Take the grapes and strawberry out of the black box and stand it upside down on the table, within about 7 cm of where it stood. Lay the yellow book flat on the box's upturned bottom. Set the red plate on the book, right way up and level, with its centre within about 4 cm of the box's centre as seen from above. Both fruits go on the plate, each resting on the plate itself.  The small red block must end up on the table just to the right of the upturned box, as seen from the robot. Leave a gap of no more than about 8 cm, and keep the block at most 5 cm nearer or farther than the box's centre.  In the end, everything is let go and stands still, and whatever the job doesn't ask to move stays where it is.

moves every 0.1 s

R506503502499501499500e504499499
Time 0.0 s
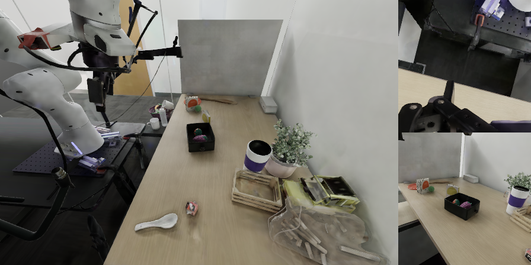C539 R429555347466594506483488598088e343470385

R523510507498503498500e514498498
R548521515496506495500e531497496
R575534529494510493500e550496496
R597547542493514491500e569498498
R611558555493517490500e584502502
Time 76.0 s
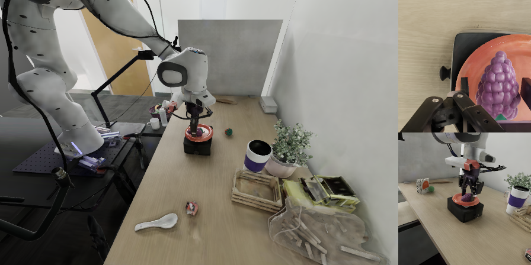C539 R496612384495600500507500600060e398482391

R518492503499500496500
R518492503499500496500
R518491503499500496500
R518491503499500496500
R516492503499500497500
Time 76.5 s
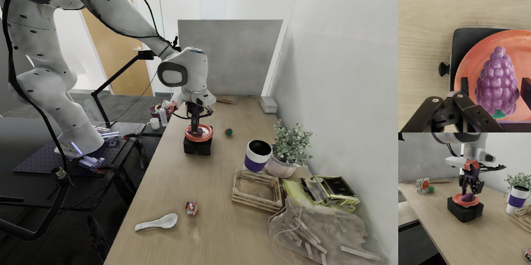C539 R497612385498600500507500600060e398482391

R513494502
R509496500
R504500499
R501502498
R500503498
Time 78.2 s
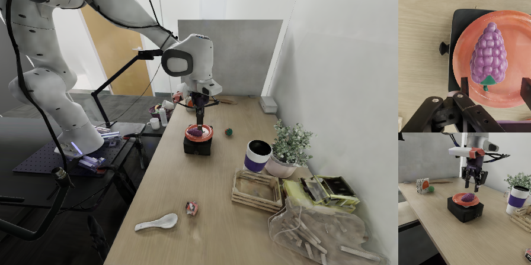C539 R502603385498600499504501600060e397481392

R535472526501462500500
R544494531501454500500
R551511532501450501500
R557522531501448501500
R560526531501447501500
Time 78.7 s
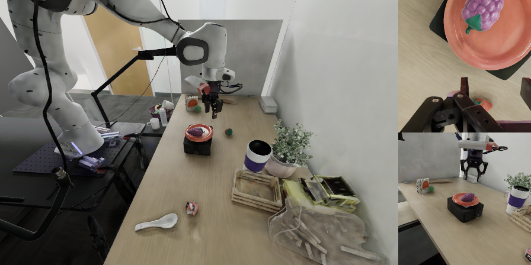C539 R517596397499600499447501585060e405487393

R562525531501446501504
R563522532501446501500
R561519531501449500500
R559518530502452500500
R549515524502462500500
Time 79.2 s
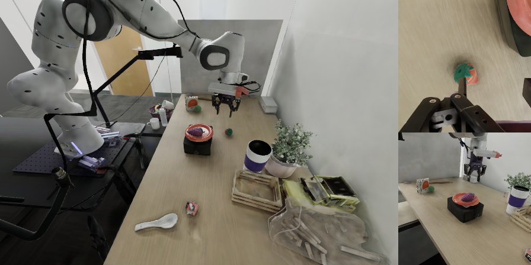C539 R535603408498600498407499537064e421504395

R541513519502470500500
R529509512502480500500
R519505509502488499500
R513502506502493499500
R508501505502495499500
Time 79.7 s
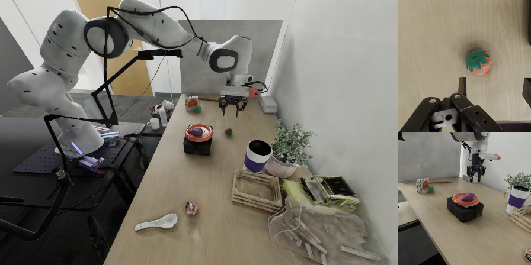C539 R543606410499600497402499520064e427514396

R505500505502496499500
R504501506502496500500
R503502505502497500500
R502502504
R501502502
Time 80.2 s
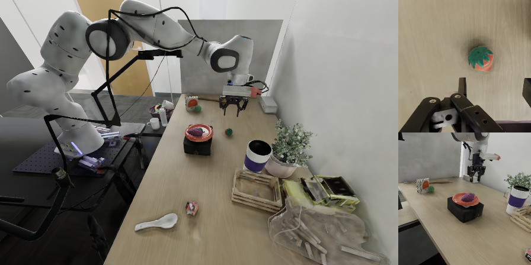C539 R544606411499600499401499517064e428516396

hold
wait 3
R500510501500499500500
R500520501501497500500
R500537501501495500500
R501551501501493499500
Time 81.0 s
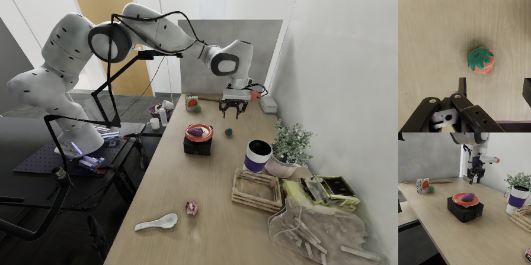C539 R544611411498600499401498513064e429518396

R502556501500495499500
R501556500500496499500
R501546500
R501536499
R502525499
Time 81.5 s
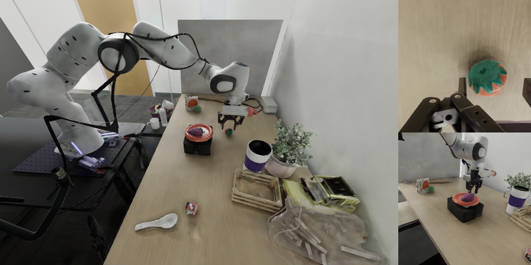C539 R543630412497600500400497509064e432526396

R502518499
R503510498
R503505498
R503502498
R503501498
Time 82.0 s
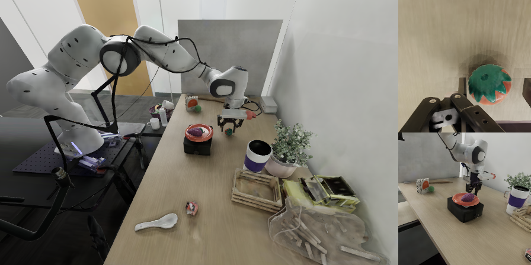C539 R543633412497600500400497509064e433528396

R503501498499500498460
R503501498499500498460
R502501498499500498460
R500502498499500499460
R499502498499500499460
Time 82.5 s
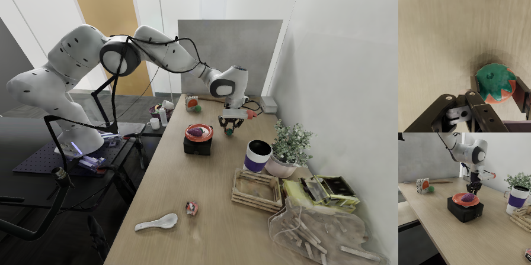C539 R545633412499600500400499509041e433528396

R497502499499500500460
R497502499499500500460
R496502499499500500460
R496502499
R496502499
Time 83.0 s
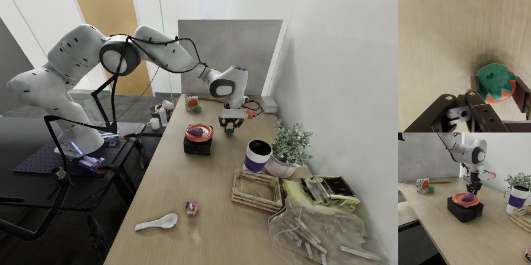C539 R545633412500600500400500508041e433527396

R496502499
R496502499
R496502499
R496502500
R497502500
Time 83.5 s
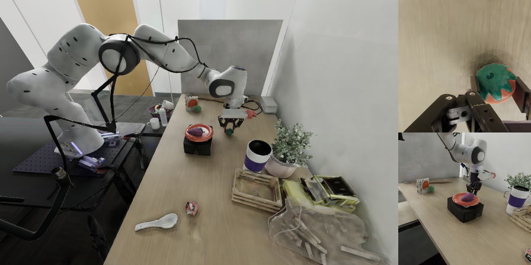C539 R545633411501600500400501508041e432526396

R497502500
R497502500
R498502500
R498502500
R498502500
R498502500
R498502500
R498502500
R498502500
R498502500
R498489500
R498477500
R499453500
R500429500
R501408500
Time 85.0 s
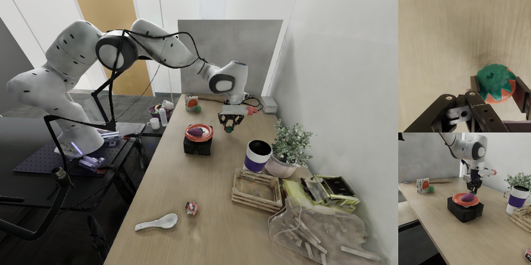C539 R544625411500600499400500508041e431522395

R501396501
R488403498
R477414495
R454443488
R433466481
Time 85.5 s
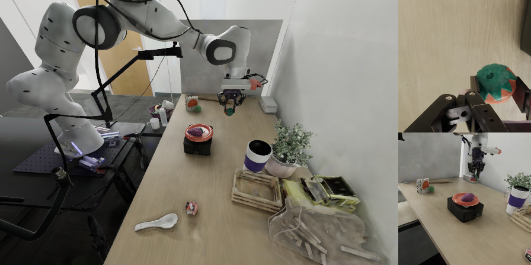C539 R538597408500600497400500508041e422505394

R418481476
R410487475503499500490
R407491476504498500490
R408494478504498500490
R432505486503498499490
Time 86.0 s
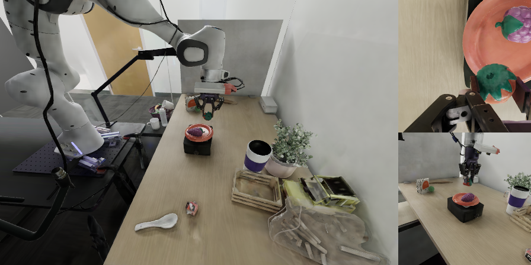C539 R509598398497600497400497509041e403485390

R456515493503498497490
R482520500503498497490
R498522504503498497490
R509515504503499497490
R515510504503499497490
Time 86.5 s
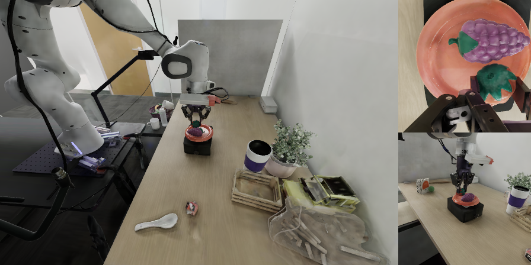C539 R497609396496600497400497508041e398482390

R518506504503499497490
R519504504503499497490
R518499504503499497490
R518496504503499497490
R517493504503499497490
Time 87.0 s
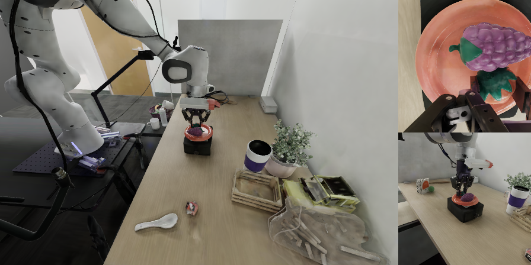C539 R497612396497600497400497508041e399483390

R516493504503499497490
R516494504502499497490
R515494504502499497490
R514493504502499497519
R514493504502499497519
R513493504502499497519
R513492504502499498513
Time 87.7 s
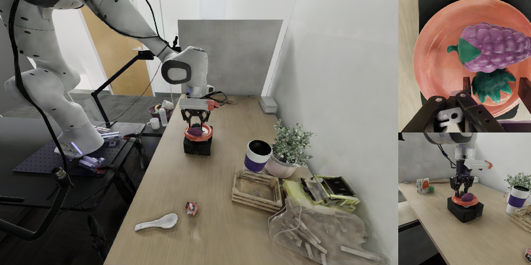C539 R497613396497600498400497508058e399483390

R515491504502499498500
R516489504502499497500
R516489504502499497500
R515489504502499498500
R512491503
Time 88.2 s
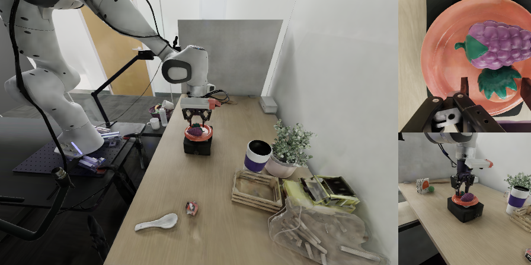C539 R499611396499600498400500508060e399483390

R508495502
R503499501
R499502501
R498503500
R499503500
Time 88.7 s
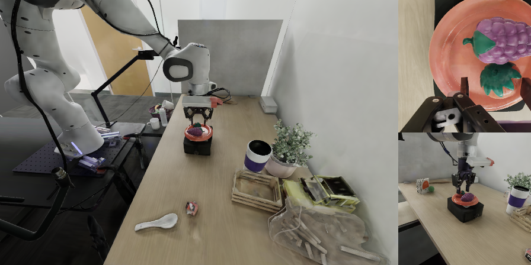C539 R501610397499600499400500507060e400483390

R500502500
hold
hold
hold
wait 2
R499487500
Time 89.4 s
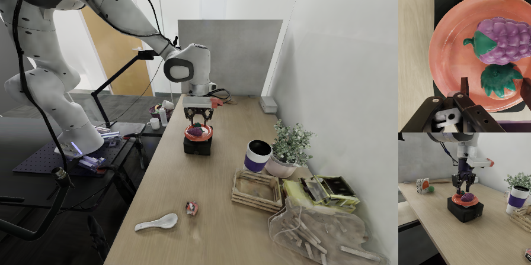C539 R501611397499600499400499507060e400483389

R499474500
R499452493
R497433486
R493437462
R490449440
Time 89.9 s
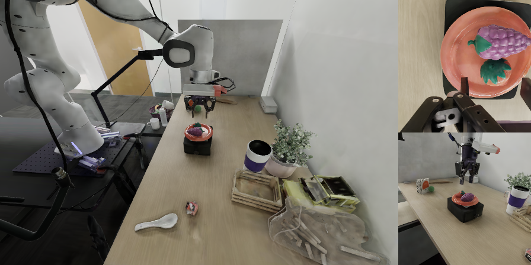C539 R502595392499600499400499507060e395480388

R488472422500503499500
R487491413500506499500
R487507413500514500500
R487515415500521500500
R489523419500529500506
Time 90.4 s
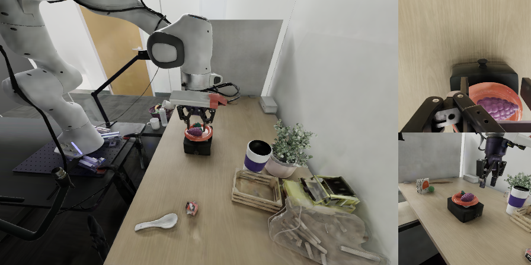C539 R498591358498600500402498522061e391479382

R492529421500535499506
R497532421499540498508
R500533420499542498500
R502532420498542499507
R503531420498542499500
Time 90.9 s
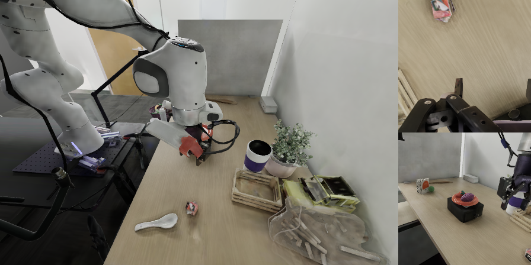C539 R493602328498600501424498565072e397483374

R504527429498537499500
R505524438498533499500
R507518453498525499500
R508514465498520498500
R508508479498513498500
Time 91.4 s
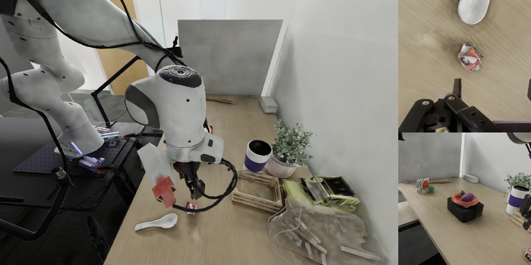C539 R492609309498600502449497586073e404490367

R507504488498508499500
R505501493498505499500
R504500495498504499500
R503501496498503499500
R502501496498503499500
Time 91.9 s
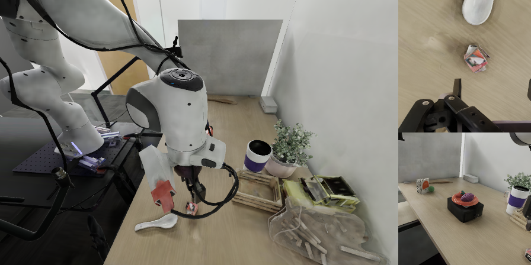C539 R493610307499600502453498588073e405491367

R502501496498502499500
R501501497
R500501498
hold
hold
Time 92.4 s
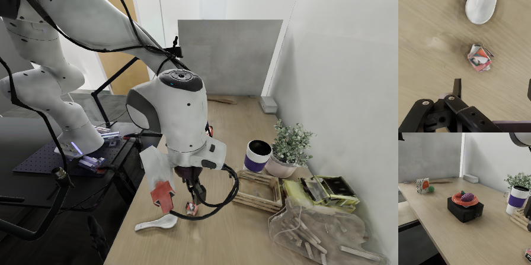C539 R494610306500600500454499589073e406491367

hold
hold
R499502499499488501500
R499504498499477501500
R500507497500463500500
R501509496501455500500
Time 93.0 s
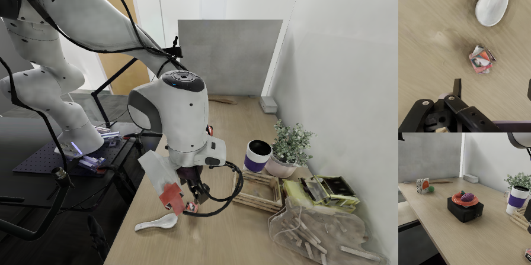C539 R493611306499600499440500580073e406491367

R502518495501459500500
R502526494501465500500
R502538496501477499500
R503547498502486499500
R503547499502492499500
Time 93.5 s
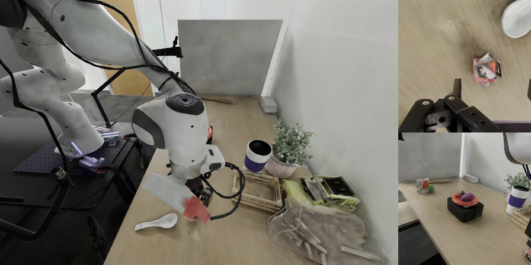C539 R493622304499600498414500552073e409496363

R502544500502495499500
R503533500502497499500
R504524500502498499500
R505512500502498499500
R506504500502498498500
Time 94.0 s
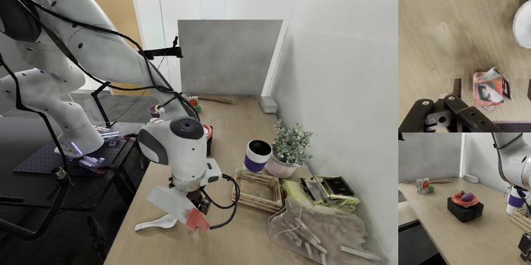C539 R492634304497600498414499550073e413501361

R506500500502498498500
R506498500502498498500
R505498500503498498460
R504498500503498498460
R503499500502499499460
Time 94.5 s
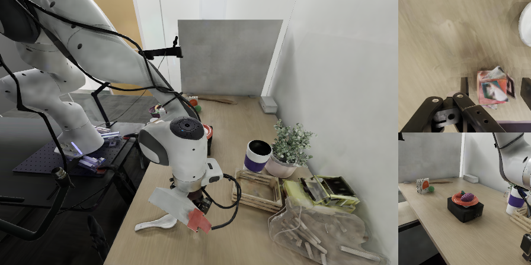C539 R493634304499600498413500549060e413502360

R501500501502499499460
R501501502502500500460
R501501503501500500460
R500501502501500501467
R499501501500500501472
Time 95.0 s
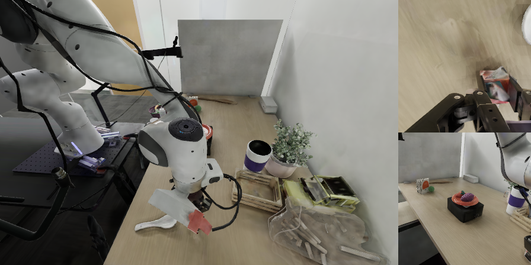C539 R494634304500600499413500549028e413502359

R499501501500500501472
R499501501500500501472
hold
hold
hold
